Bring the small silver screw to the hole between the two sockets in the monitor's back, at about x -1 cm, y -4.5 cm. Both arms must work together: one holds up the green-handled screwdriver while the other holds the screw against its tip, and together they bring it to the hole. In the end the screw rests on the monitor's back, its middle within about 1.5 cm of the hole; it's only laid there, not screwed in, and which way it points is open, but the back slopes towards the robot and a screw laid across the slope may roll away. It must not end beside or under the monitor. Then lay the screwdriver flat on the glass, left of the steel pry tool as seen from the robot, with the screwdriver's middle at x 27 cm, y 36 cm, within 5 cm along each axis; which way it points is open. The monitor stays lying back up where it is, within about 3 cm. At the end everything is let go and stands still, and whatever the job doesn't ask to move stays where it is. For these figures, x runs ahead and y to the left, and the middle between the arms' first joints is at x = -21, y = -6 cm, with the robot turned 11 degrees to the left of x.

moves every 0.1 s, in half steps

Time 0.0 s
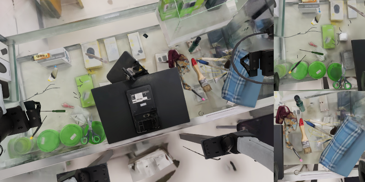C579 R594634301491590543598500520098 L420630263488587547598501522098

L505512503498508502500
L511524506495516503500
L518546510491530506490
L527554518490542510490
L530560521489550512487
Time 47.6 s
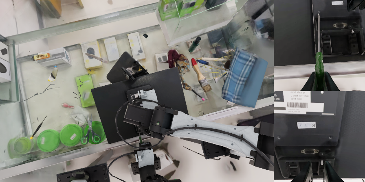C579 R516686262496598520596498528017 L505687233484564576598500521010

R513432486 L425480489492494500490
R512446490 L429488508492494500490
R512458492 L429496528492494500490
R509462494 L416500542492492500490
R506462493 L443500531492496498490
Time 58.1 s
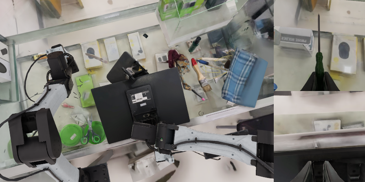C579 R523696244499600502402500481017 L419706326473571565593501537010

R510512490
R513512488
R515512489497498495500
R515510489497498495500
R512508490
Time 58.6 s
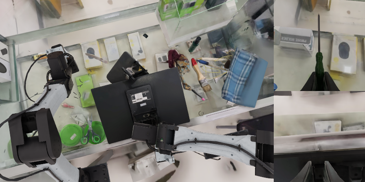C579 R524697244500600501402500480017 L419706326473571565593501537010

R506504491
R503502495
R503500495
hold
hold
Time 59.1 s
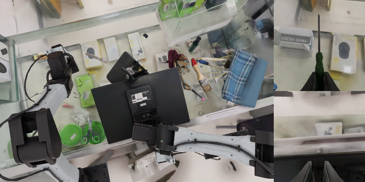C579 R524698243501600501402501480017 L419706326473571565593501537010

hold
hold
hold
R501516496500498500500
R501532494500494500500
R499532494
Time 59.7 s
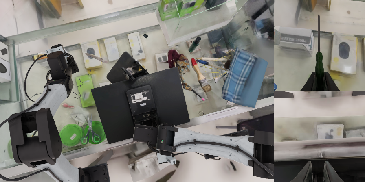C579 R526700242502600500402502479017 L419706326473571565593501537010

R493532496500494502500
R488528500499494504500
R490524500501496504500
R491520502
R491514504
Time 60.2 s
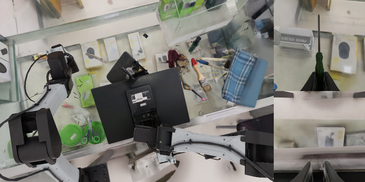C579 R525705241502600500403502477017 L419706326473571565593501537010

R490514508
R492514511
R494514511
R493514513
R493514513
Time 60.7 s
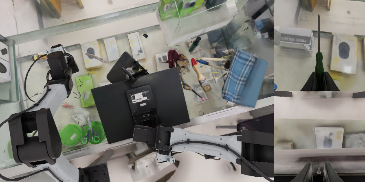C579 R525707242501600500403501475017 L419706326473571565593501537010

R495516515
R495512513
R498508512
R498508512
R498508512
R498508512
R498508512
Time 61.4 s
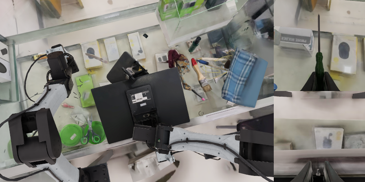C579 R524707242501600499403500475017 L419706326473571565593501537010

R498508512
R498508512
R500508508
R500508508
R500508508
R500508508
R500508508
R500508508
R500508508
R500508508
R500508508
R500508508
R498504512
R497498514
R497500514
